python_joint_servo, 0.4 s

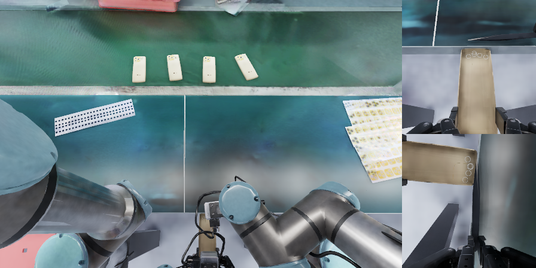R joints 123 -114 154 -125 -99 119, 120 -118 33, 1 -19 -98, 100 10 0, 9. L joints -43 -91 146 -127 -72 44, -1 -13 3, 42 0 -91, 0 -100 0, 54. Camera 74 9 753, 39 0 -92, 1 -100 0
right.servo_j([2.152, -1.987, 2.685, -2.174, -1.735, 2.069])
right.gripper.move(0.009)
left.servo_j([-0.746, -1.595, 2.542, -2.208, -1.258, 0.774])
left.gripper.move(0.054)

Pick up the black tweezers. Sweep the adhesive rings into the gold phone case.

right.servo_j([2.082, -1.931, 2.644, -2.201, -1.741, 2.000])
right.gripper.move(0.000)
left.gripper.move(0.031)
